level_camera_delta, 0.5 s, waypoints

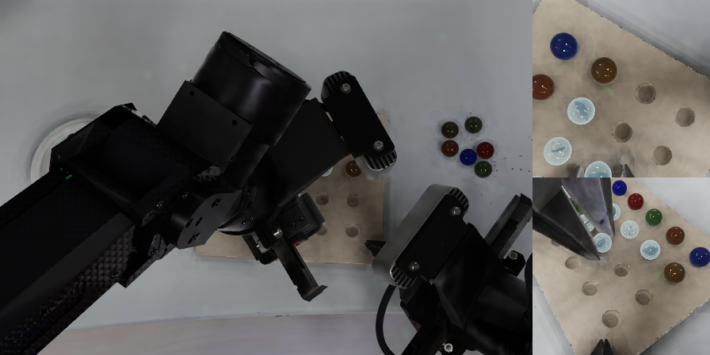R 80 674 153, -69 49 53, 61 0 79, 0. L 9 671 196, 36 91 21, 49 1 -87, 22. Camera 691, -1 95 30, 100 1 0

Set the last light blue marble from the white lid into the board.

R501504498498501499500 L484475500500502499499
